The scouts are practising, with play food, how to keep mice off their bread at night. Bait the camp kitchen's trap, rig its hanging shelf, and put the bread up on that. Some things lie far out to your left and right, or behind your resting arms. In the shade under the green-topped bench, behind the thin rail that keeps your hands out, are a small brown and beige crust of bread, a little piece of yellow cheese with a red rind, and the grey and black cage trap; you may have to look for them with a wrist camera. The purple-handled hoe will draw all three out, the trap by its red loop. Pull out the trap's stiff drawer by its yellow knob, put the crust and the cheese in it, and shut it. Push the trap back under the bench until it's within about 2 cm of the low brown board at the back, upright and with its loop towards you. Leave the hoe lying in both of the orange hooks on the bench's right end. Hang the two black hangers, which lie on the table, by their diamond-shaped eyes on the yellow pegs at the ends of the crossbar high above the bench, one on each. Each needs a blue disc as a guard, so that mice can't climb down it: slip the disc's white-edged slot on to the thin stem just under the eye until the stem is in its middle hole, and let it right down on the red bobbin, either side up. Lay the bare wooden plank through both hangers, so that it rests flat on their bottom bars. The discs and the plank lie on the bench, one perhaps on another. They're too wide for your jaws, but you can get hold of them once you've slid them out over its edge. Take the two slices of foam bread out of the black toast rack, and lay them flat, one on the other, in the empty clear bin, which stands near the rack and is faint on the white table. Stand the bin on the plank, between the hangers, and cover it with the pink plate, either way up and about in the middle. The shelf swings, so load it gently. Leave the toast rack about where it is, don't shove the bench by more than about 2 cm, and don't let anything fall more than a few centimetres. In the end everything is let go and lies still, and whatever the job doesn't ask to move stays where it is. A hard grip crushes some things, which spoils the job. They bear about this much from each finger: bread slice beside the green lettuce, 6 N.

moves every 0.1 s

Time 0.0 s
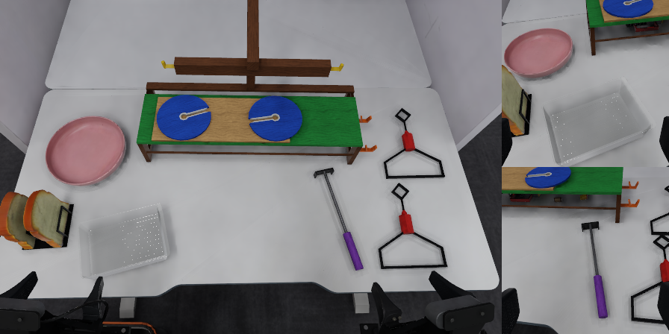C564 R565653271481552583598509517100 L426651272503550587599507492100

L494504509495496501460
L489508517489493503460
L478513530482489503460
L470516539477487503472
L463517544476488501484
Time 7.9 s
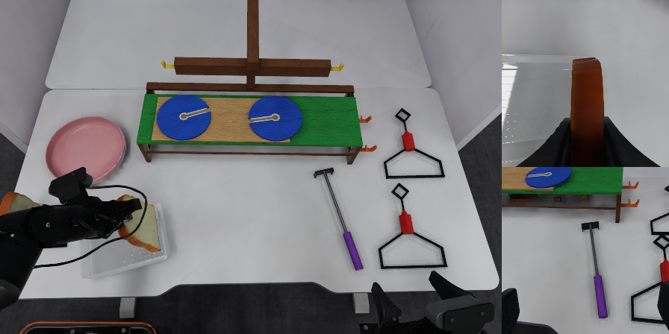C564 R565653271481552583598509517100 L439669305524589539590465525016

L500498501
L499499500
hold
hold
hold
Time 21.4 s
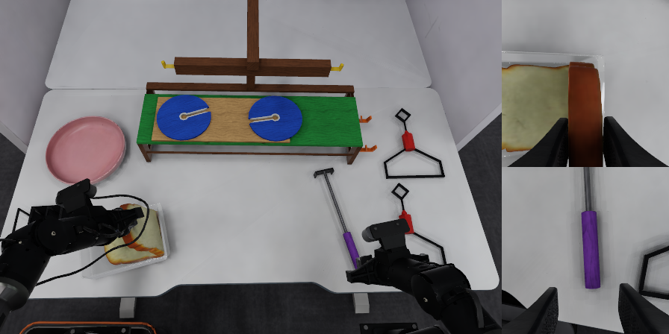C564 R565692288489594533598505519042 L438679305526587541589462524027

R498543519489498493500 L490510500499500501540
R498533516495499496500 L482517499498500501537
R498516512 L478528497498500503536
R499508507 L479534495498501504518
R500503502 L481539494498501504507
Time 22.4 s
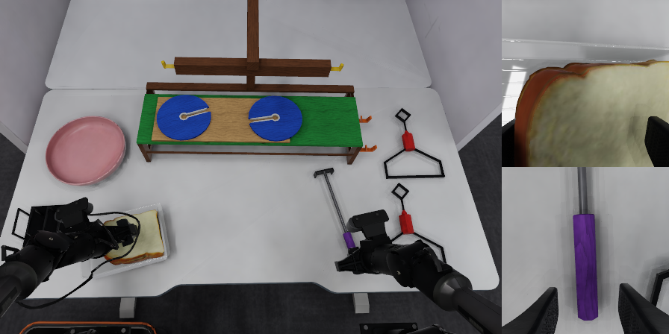C564 R564702292493597525598501520042 L427698303520590539592468525080

L496495498
L493485496
L495468496
L499454497
L501456496
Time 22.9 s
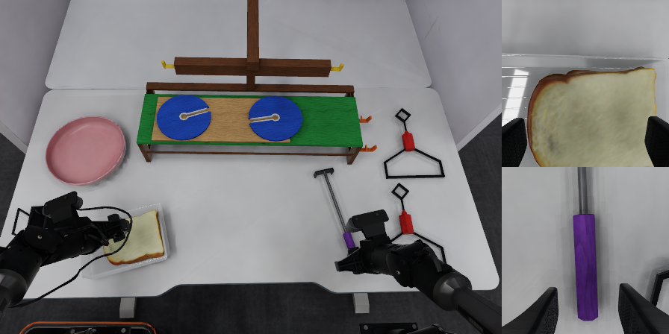C564 R564702292494597525598501520042 L425689303520589540592469524080

L501465495
L500481495
L500491497
L500496498
L500497499
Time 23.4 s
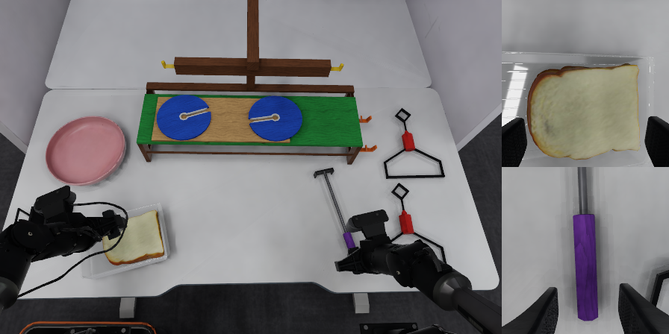C564 R564702292494597525598501520042 L426683302520590538592469525080

L500497499
L500497499
L500498499
hold
hold
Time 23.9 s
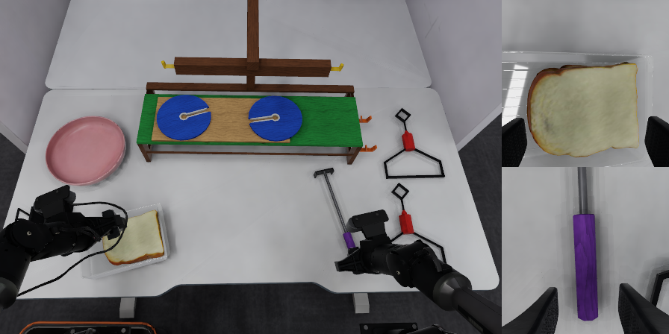C564 R564702292494597525598501520042 L426682302521590538592469524080

hold
R500506501
R499512503
R498518505
R498521506
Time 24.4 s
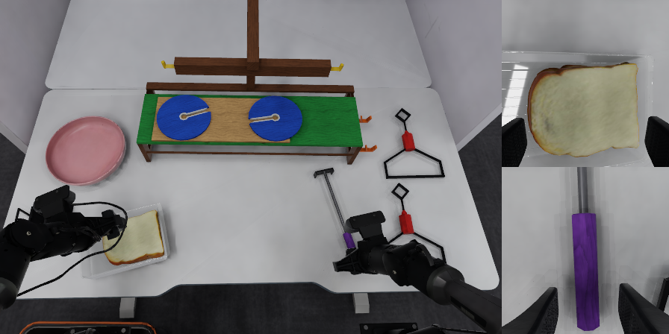C564 R564707293494597524598501520042 L426682302521590538592469525080

R498519506
R498515505501499501500
R498508504
R499504503
R500501501501500500460
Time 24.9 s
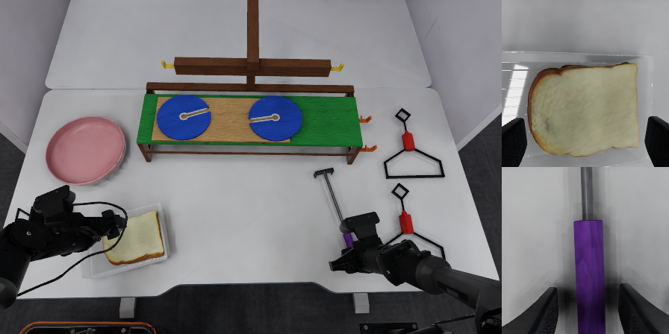C564 R563711294493597525598502521042 L426682302521590538592469525080

R501500500501500500460
R501500500500500500472
R501500500500500500483
R501500500500500500483
R501500500500501500483
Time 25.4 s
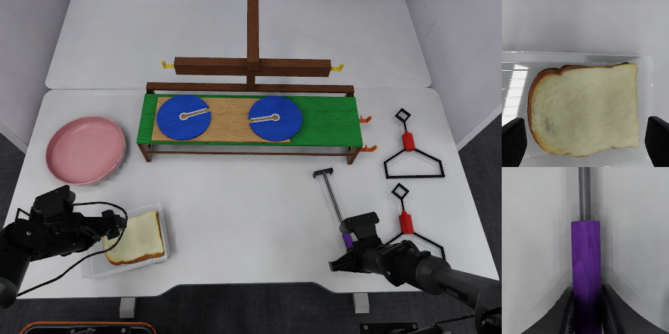C564 R563712294493596525598501522017 L426682302521590538592469525080

R499491500
R496482499
R483480499499505500490
R469481502499508500490
R457484504499513501490
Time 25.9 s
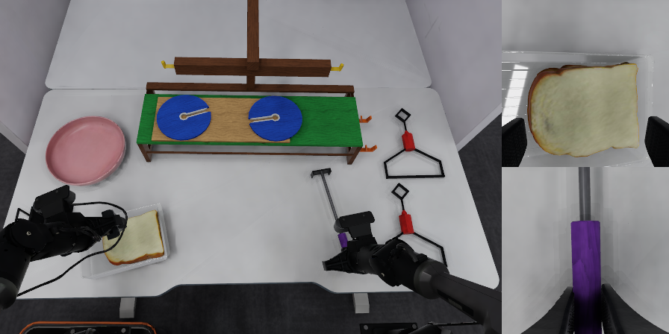C564 R557707293494597523599502517017 L426682302521590538592469525080

R452485506499515500490
R451488504498516500490
R453490503498515499490
R466498502498511499490
R479506502499507499490
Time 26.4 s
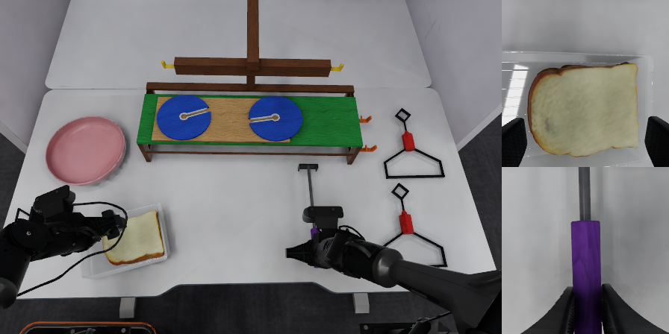C564 R539705295497598521600503498017 L426682302521590538592469525080

R492506501500503499490
R496502502
R496498503
R496498503
R496498503
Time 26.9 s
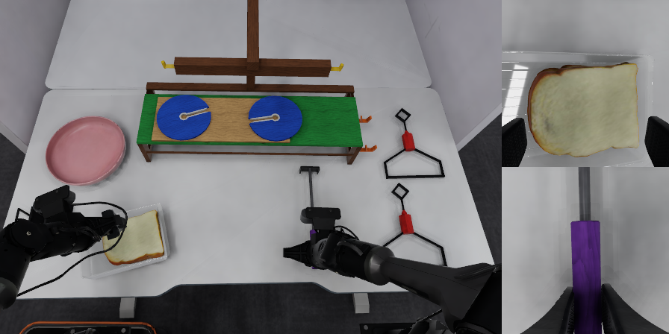C564 R539706294500598520600501495017 L426682302521590538592469525080

R496498503
R496498503
R497498502
R498499502
hold
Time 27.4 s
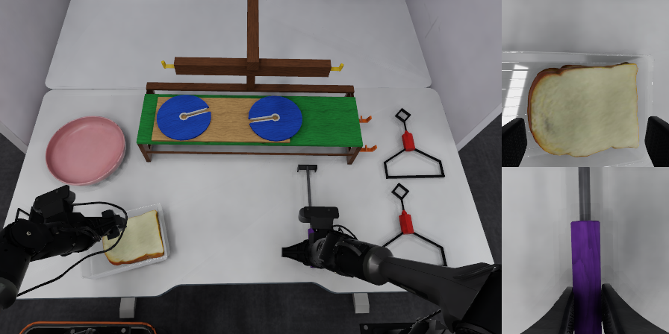C564 R538706295499598521600502496018 L426682302521590538592469525080

hold
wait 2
R500500509
R500500519
R500499532500499500490
R501498539
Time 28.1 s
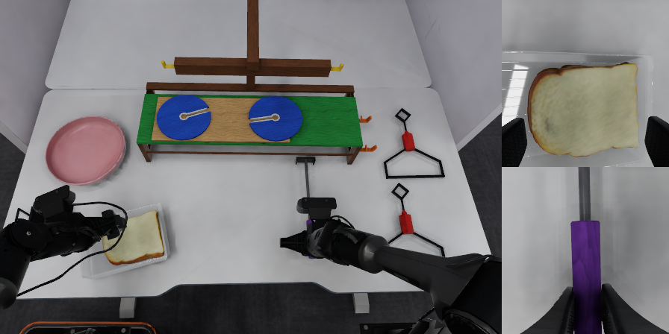C564 R538706302499598522600502497018 L426682302521590538592469525080

R501498542500499500490
R502498541501500500490
R503498540
R504498540501500499490
R504498540
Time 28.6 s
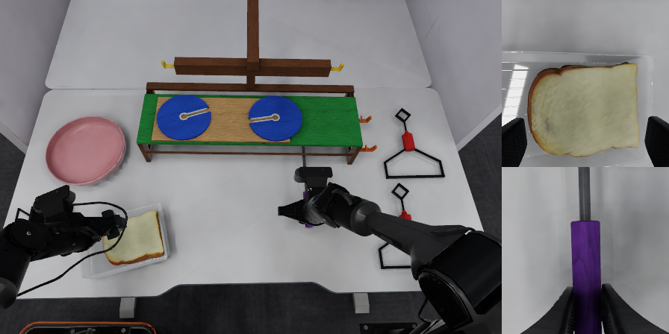C564 R537705321498597525600503499018 L426682302521590538592469525080

R504500540501501499490
R503501539
R503501539
R503500531500501500490
R503500524
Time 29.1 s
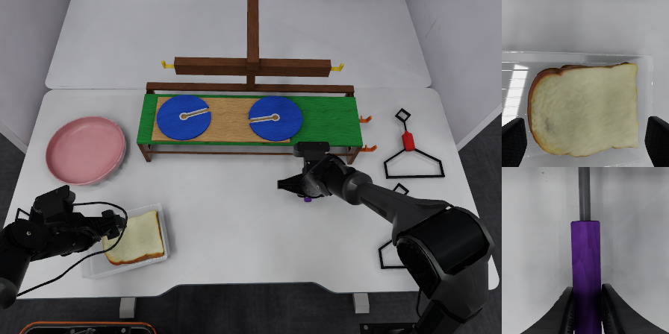C564 R538705336499596527600502498018 L426682302521590538592469525080

R503500512
R503500505
R503500500496501500490
R503500500493501500490
R504499500492501500490
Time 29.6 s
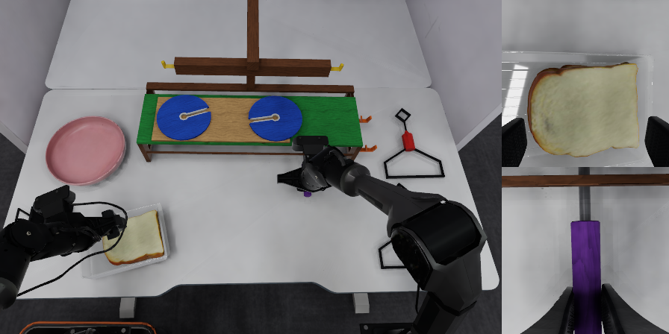C564 R538706339499597523600501498018 L426682302521590538592469525080

R503499499492501500490
R503499498494501500490
R503500498496501500490
R503500489
R503500481
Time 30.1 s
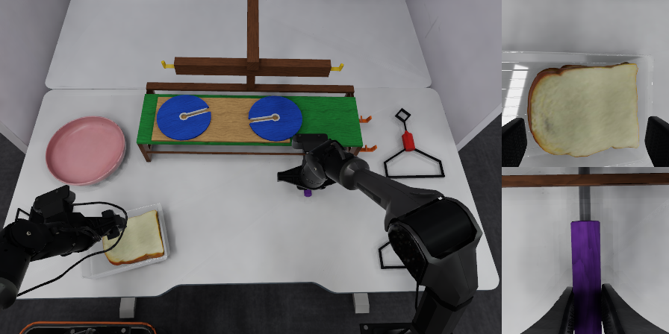C564 R539706338500598518600501498018 L426682302521590538592469525080

R502500469
R501498464
R499499457
R500499454
R500499451
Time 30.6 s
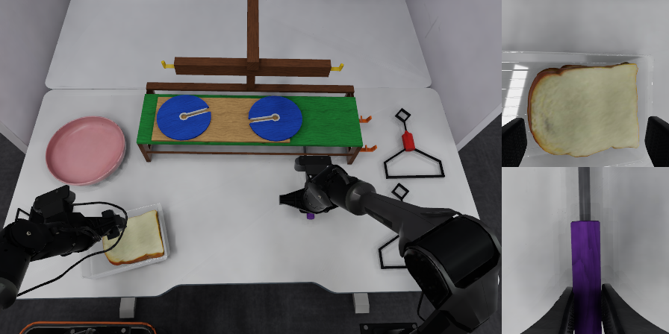C564 R539706322500599516600500497018 L426682302521590538592469525080

R500499451
R500498451
R500498451500500501490
R500499450
R500499450
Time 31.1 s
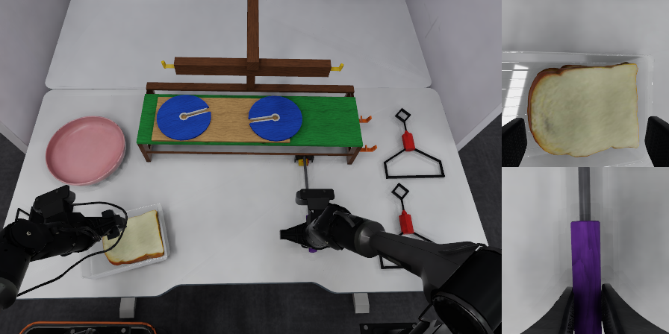C564 R538706304500599516600500498018 L426682302521590538592469525080

R501499450
R501499451
R501500451
R502500451
R503500459
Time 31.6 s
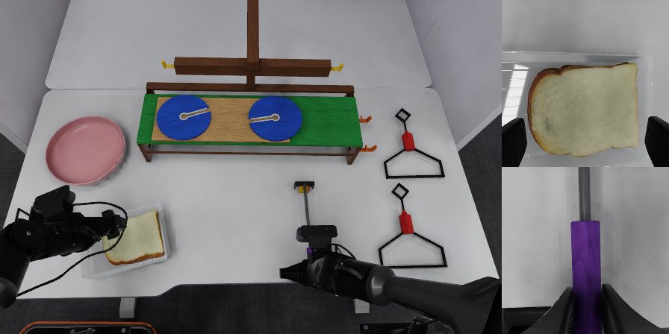C564 R537706282499599517600501499018 L426682302521590538592469525080

R504500467
R504500481
R505500490
R506495503502500500490
R506491511504500499490
